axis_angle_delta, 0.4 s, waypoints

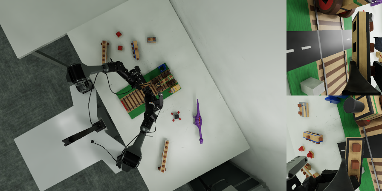R 364 49 128, 28 64 -72, -20 -69 -69, 55. L 327 103 103, 29 -74 -60, -9 -65 76, 27. Camera 294 -5 1331, 2 4 -100, 88 -47 0

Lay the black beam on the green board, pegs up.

right position: 0.0 0.0 0.0; gripper: 5.5
left position: -0.3 -0.3 -0.5; rotation: -0.14 0.42 0.90 1.7; gripper: 0.0
